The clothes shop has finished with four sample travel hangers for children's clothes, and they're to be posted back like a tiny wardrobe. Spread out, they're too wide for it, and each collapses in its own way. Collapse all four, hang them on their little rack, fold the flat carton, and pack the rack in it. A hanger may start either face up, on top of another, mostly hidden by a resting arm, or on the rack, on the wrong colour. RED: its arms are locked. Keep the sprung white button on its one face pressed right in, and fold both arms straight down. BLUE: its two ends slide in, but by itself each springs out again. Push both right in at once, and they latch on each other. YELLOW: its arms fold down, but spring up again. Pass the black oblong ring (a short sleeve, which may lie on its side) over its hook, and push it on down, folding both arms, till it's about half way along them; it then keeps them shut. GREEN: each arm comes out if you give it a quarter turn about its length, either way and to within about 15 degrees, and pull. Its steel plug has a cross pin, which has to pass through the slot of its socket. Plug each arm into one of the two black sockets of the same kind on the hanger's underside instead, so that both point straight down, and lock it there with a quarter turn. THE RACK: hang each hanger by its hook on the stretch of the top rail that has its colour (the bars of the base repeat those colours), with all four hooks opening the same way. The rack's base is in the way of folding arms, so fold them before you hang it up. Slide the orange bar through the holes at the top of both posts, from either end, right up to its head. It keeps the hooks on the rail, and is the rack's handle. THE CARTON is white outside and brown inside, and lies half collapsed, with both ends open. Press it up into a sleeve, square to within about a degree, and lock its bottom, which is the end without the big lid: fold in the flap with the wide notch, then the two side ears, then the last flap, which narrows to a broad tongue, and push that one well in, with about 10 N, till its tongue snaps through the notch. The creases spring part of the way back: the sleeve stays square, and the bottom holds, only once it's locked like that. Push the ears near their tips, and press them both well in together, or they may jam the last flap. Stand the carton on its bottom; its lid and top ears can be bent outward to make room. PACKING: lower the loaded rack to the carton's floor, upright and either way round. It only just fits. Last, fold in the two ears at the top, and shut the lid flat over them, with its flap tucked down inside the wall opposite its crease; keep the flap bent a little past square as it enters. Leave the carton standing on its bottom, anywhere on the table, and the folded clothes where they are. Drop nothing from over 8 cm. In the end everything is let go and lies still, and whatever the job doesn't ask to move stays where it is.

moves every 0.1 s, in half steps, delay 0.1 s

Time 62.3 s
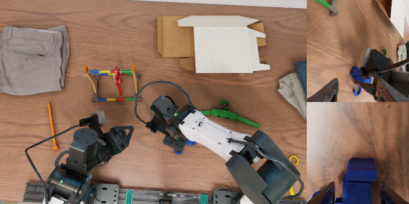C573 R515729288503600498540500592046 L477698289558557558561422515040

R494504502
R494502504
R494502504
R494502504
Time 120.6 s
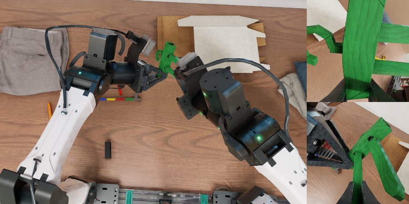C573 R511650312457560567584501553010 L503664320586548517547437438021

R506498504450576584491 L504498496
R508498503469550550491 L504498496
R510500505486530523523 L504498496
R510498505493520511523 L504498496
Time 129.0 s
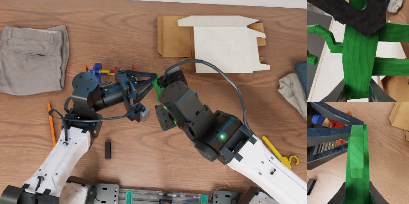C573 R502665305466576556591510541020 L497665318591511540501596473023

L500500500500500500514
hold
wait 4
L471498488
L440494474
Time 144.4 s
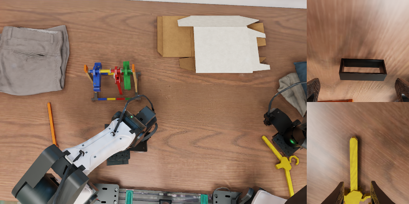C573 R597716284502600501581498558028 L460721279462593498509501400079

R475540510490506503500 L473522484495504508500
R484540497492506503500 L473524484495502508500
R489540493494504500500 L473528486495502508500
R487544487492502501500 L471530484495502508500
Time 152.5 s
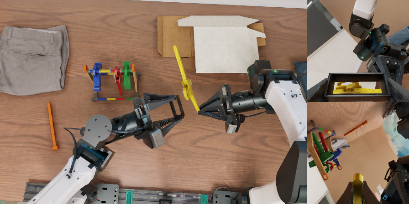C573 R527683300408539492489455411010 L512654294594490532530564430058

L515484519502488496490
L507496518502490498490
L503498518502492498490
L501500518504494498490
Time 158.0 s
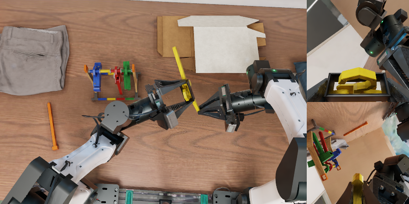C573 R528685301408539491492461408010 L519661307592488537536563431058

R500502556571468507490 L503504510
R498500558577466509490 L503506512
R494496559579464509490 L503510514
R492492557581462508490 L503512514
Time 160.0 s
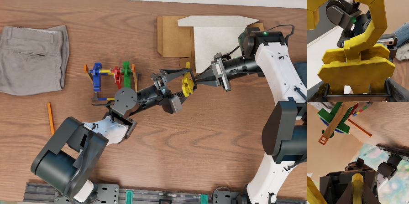C573 R525682323409540486535553423010 L522670319592487537536563432058

R498498502 L498506504
L498506502
L498504502
hold
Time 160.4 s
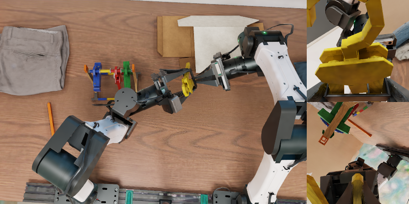C573 R524682323410540486536554424010 L522671320592487537537563432058

hold
L500506504
L501508508
L503510510
L503506512
L503500508
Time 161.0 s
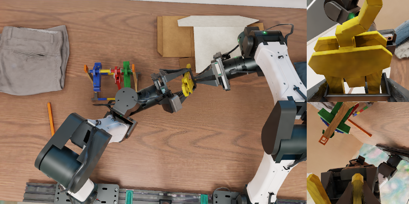C573 R524682323409540486536554424010 L522673321592488538537563431058

L500496504
L500496500502500498515
L502496500502500498515
L502498500500500500510
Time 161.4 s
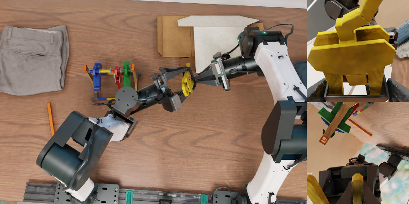C573 R524682324409540486535554424010 L522673321592487538537563432066

hold
hold
hold
L473502488
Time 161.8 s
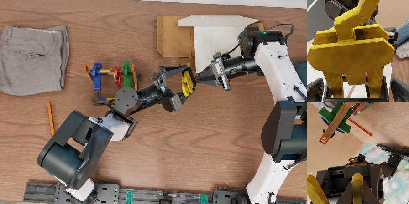C573 R524682324409540486535554423010 L522673321592487538537563432071

L442506476
R498498502496504500490 L424506471496506500500
R498496504492508503490 L427502465492514503500
R496492504488512503490 L453490457479502487500
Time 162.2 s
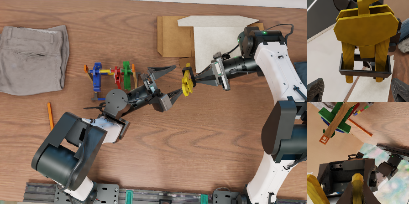C573 R524682324409539486535554423010 L513674322590487542540562433071

R494492502486514503490 L474488448466490474500
R494488496480516505490 L481484451451472463500
R491482493476518506490 L477480463441458456500
R491470493478520506490 L466470476437446454500
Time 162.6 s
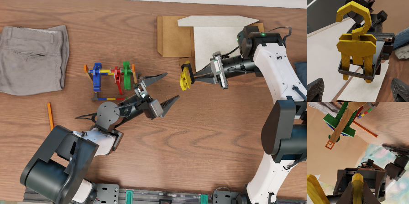C573 R523683326408537490529550418010 L510672315586485548550546426071

R489464491478520506490 L455472487435438454500
R489464489474522506490 L447464492437430454500
R489468489472522508490 L443458494439426456500
R489470489468522508490 L444448502441426460471
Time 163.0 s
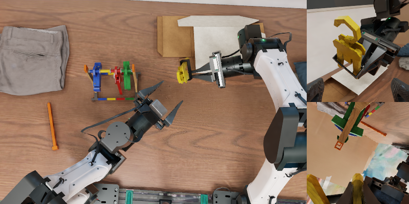C573 R522681328406535497520546413010 L508669309569496573573510432071

R489470487466522508490 L447422512449426457471
R487468487466522506490 L449410512453428459486
R487468485466522506490 L452414507455430461500
R489470485468520506490 L458420505463438462500
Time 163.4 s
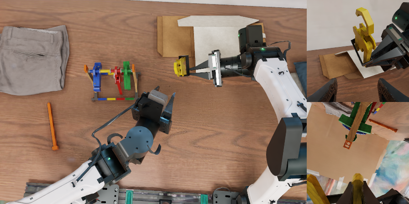C573 R519678329405531503509538408010 L504663309540520589591488461043

R491476483468518506490 L466426504471444464500
R497484482474512504490 L478456504484462471500
R499488484480508501490 L492474503494478476500
R501490486490504501490 L496490500499490486500
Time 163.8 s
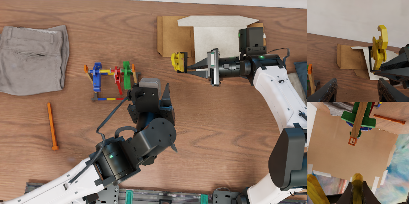C573 R518676329405529507501528404010 L499653309520531593596473489043

R501490486 L500496498500496494500
R501490486 L502498496
R501490486 L502498496
R501490488 L502498498
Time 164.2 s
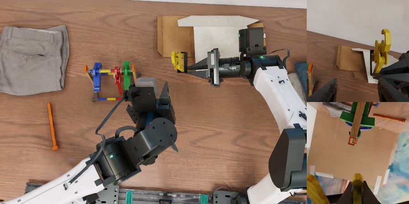C573 R518676328405529507500525403010 L499653309518530594595468492043

R502494494
hold
hold
hold
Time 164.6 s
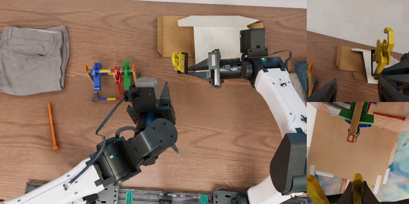C573 R518675327405529507500525403010 L499652309518530594594468492043

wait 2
L528490506496502498500
L555480514492502495500
L559480516491502493500
L546494527493502490500
L537504538493502490500
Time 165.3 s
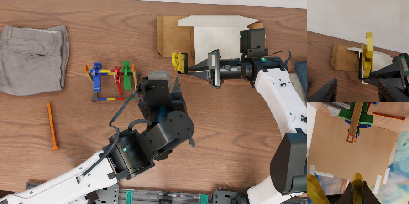C573 R518675327405529507500525403010 L506650312518533593595468493043

L531514546496504494500
L521516549498504494500
L513514541498504496500
L510512531
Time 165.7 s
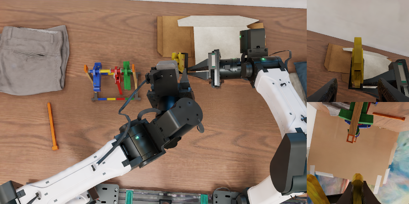C573 R518675327405529507500525403010 L511652318519534592594465494043

L510510527
L508506526
L508504524
L508504524
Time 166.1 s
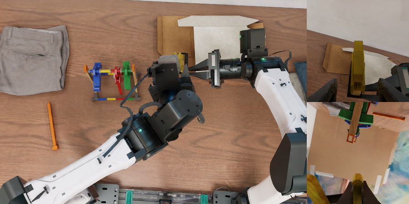C573 R518675327405529507500525403010 L512653322519534592593465494043

L508504524
L506504524
L503502518
L503500512
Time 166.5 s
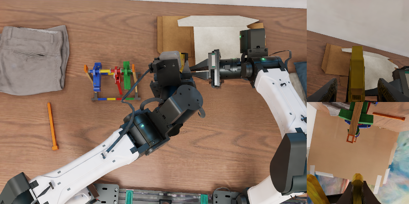C573 R518675327405529507500525403010 L512655324519535592594465494043

L503498510
L503498510
L503498510
L501498508
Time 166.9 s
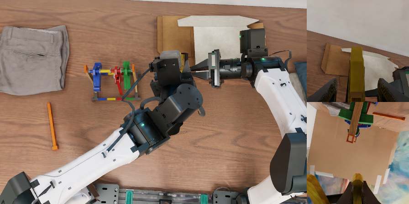C573 R518675327405529507500525403010 L512655325520535592593465493043

L500500506
hold
hold
hold
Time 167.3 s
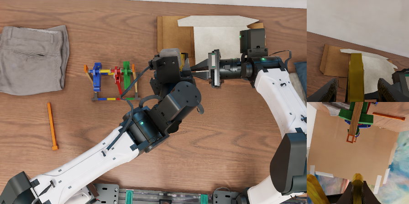C573 R518675327405529507500525403010 L513654326521534592593465492043

hold
L498502500500500500460
L496502500500500500460
L496504500500500500482
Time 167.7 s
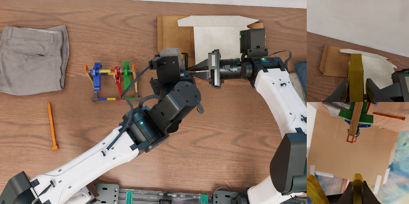C573 R518675327405529507500525403010 L513654326521534592593465492016

L498502498500500500487
R500502500500500500526 L498502498500500500487
R500502500500500500526 L498502498500500500487
R500502500500500500518
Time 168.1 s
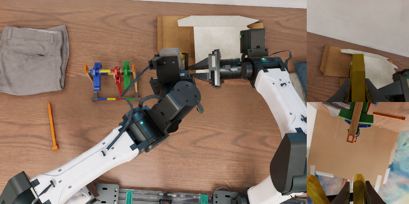C573 R518675327405529507500525403026 L513654326521534592593465492014

L496504498
L496504498
L496504498
L496504498
L496504498
L498504498
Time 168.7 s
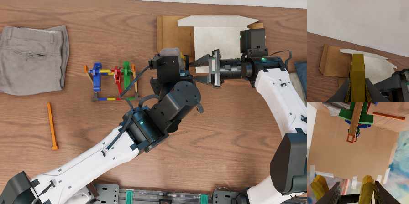C573 R518675327405529507500525403035 L513654326521534591593465492014

hold
hold
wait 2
R500500496 L492500501499502488490
R499502490500500504500 L486502501500506478490
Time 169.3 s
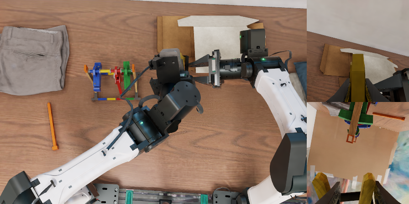C573 R518675327405529507500524403035 L512655326521535591593465492014

R495504488500500506500 L482504501500510468490
R491500487501498508500 L486504497497512462490
R487494489499498508500 L494508496496514464490
R481492489497496508500 L500510496496514466490
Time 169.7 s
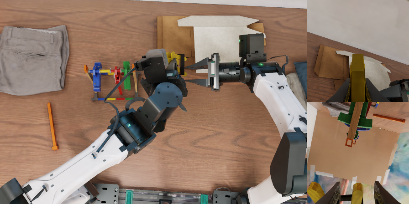C573 R518678326404528508499526404035 L508656327527529592587452489014

R481488489496496506500 L506510496494510476490
R485484491496498506500 L510510495495508486490
R487480491 L512506497495506490490
R487478491 L510506499497504492490
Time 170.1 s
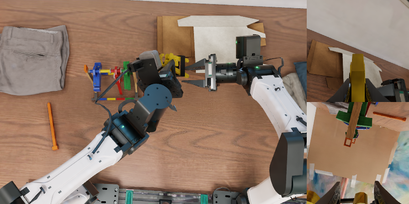C573 R516678326404526508499526403035 L508657327534527590582444486014

R485478489 L508508501498502494490
R487480491 L508512501
R487482491 L508512503
R489482493 L508516503
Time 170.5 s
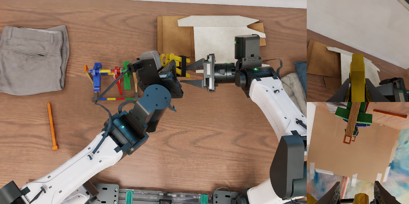C573 R514677325404525508499525403035 L508657327535526590581443486014

R491484493 L508514503
R494486494 L508516503
R496488494 L508516503
R496488494 L508514503
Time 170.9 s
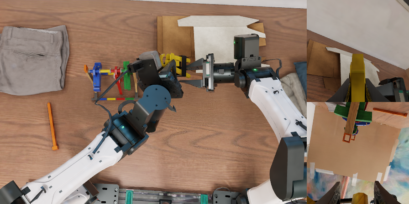C573 R514676325403525508499524403035 L508657327535526590580442485014

R496490496 L508516503
R498492498 L508516503
L506512502
L504508500
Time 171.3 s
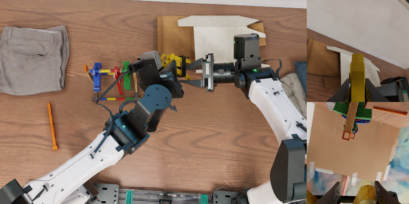C573 R513675325403525507499525403035 L509659327535527590580442486014

L502504500
hold
hold
hold
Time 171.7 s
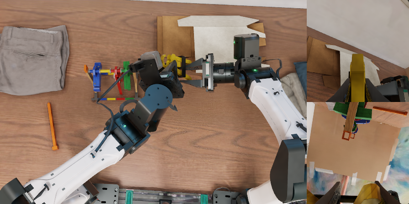C573 R513675325403525507499525403035 L509659327535527589580441486014

hold
R498494498
R496492498
R496492498
R496496500
R506498502
R514500503
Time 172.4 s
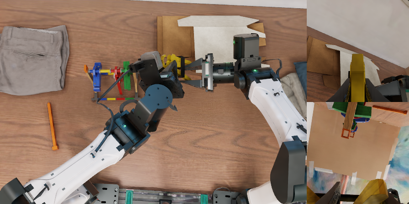C573 R513674324403525507499525403035 L509659327535527589580441486014

R540484499
R562466500506500500500
R579448509518500501500 L481502479497498508490
R583444512530498502500 L463504458493498517490
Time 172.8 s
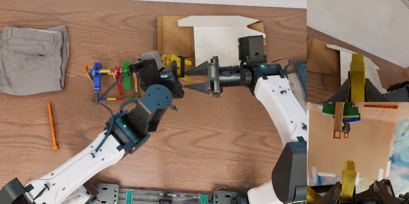C573 R518672320404526504499511401035 L509660327535528589580442487014

R555470518532496502500 L431510429488496527490
R530500528534496502500 L408500412490496531490
R512516523522496500500 L393506407493494537490
R509516519510498501500 L388516412493494541490
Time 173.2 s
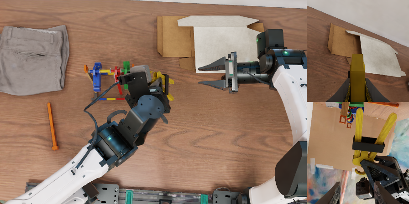C573 R526665319403525505501522402035 L497666315529545585589455494014

R509514519 L383538436493494543490
R509514519 L379552456493494541490
R509512513 L376568475491496543490
R507506508 L375578485489498545490
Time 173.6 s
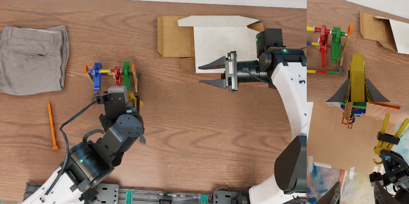C573 R526666321403525505502525403035 L477674304515556581597474500014

R504500504 L402580505489504541490
L429580523489508537490
L463568545490512527490
L482568555490514523490
